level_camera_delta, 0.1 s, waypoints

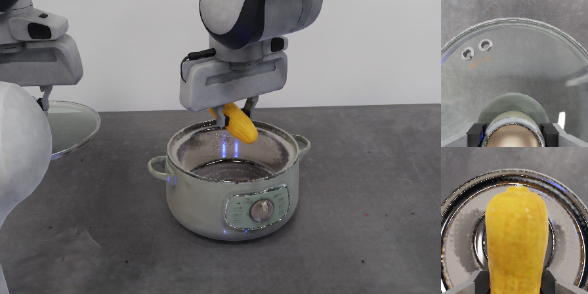R 25 315 690, -1 100 0, 82 1 57, 36. L -323 279 662, 0 100 0, 100 0 8, 46. Camera 506, 0 48 88, 100 0 0

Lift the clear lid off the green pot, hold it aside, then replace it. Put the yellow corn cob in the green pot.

R500500500500500500493 L499498502500500500493
